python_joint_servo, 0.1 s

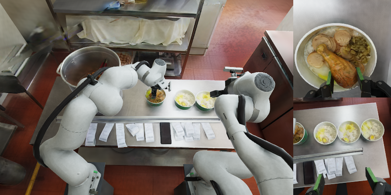R joints -2 -64 -7 -162 -5 125 -6, 343 -403 395, 46 -1 -89, 3 -100 3, 87. L joints -33 42 -6 -88 9 126 50, 564 -55 76, 0 9 -100, -100 2 0, 51. Camera -189 -2 1129, 57 -1 -82, 2 -100 2
right.servo_j([-0.040, -1.116, -0.130, -2.820, -0.083, 2.186, -0.105])
right.gripper.move(0.087)
left.servo_j([-0.568, 0.736, -0.097, -1.530, 0.165, 2.202, 0.870])
left.gripper.move(0.051)

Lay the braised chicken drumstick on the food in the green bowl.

left.servo_j([-0.568, 0.737, -0.097, -1.530, 0.164, 2.202, 0.870])
left.gripper.move(0.012)
